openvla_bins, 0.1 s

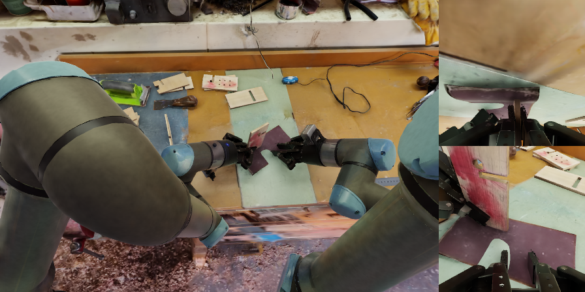R 194 13 830, -58 -3 81, 60 -70 40, 28. L 103 7 818, 68 -10 73, -54 -74 40, 7. Camera 742, 2 -49 -87

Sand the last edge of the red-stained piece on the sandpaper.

128 128 128 128 128 128 82 146 117 134 128 128 128 0
